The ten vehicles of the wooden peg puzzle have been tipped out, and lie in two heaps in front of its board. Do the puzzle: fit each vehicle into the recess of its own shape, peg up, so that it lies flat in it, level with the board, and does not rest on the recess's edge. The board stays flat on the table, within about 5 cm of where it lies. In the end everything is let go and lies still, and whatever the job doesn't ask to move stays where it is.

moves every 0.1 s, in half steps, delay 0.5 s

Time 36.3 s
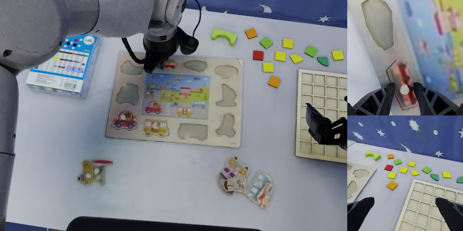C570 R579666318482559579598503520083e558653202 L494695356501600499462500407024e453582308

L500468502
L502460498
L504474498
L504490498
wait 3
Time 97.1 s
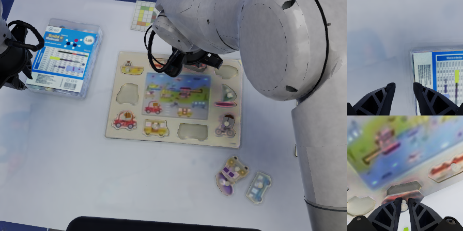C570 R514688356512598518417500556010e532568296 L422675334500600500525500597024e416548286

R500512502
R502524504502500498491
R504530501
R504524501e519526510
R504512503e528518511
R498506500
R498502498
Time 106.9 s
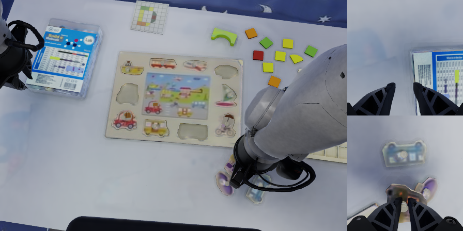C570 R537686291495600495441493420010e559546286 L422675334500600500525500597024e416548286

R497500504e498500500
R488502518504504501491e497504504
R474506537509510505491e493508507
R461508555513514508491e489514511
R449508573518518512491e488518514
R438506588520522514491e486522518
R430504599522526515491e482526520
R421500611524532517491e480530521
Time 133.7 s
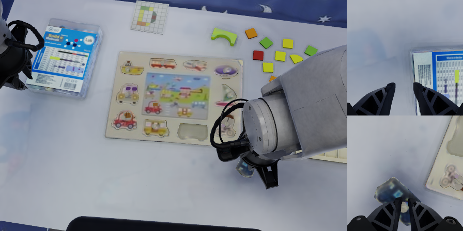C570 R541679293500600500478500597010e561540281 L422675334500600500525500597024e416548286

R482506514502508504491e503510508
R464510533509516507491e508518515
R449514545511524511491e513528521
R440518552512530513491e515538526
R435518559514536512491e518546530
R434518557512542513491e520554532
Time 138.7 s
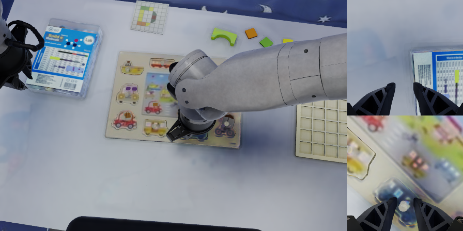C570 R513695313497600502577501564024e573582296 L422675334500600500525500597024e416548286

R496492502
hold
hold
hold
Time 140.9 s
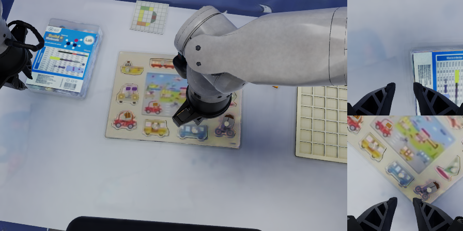C570 R517667311499600500577500564024e580565289 L422675334500600500525500597024e416548286

hold
hold
hold
hold
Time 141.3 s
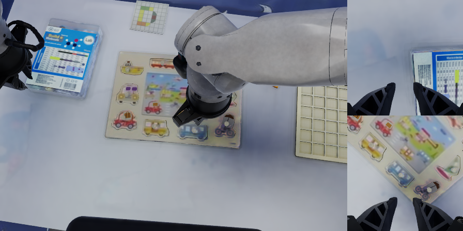C570 R517667311499600500577501564024e580565289 L422675334500600500525500597024e416548286

hold
hold
hold
hold
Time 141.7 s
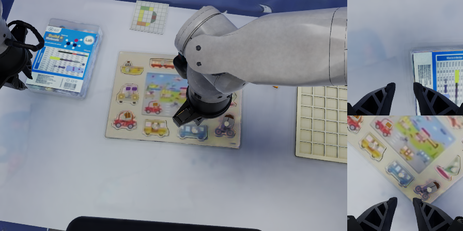C570 R517667311499600500577501564024e581565289 L422675334500600500525500597024e416548286

done
